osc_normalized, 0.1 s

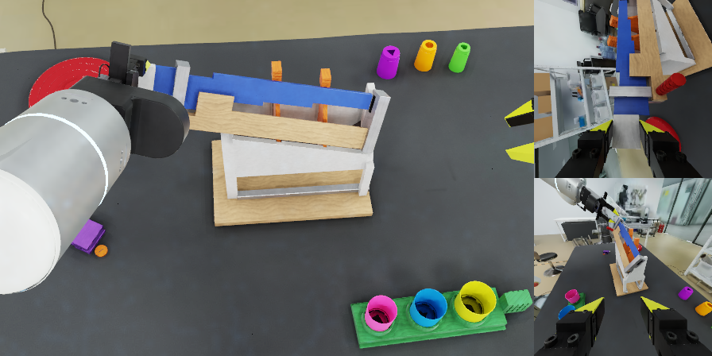R 595 -274 226, 19 77 -61, 97 -24 0, 46. L 675 194 274, 83 -15 -54, -50 24 -83, 36. Camera 182 68 842, 52 -3 -85, -7 -100 0

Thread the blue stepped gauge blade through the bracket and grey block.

[0.000, 0.000, 0.000, 0.000, 0.000, 0.000, -0.07, 0.003, -0.002, 0.004, 0.016, 0.010, 0.002, 0.28]
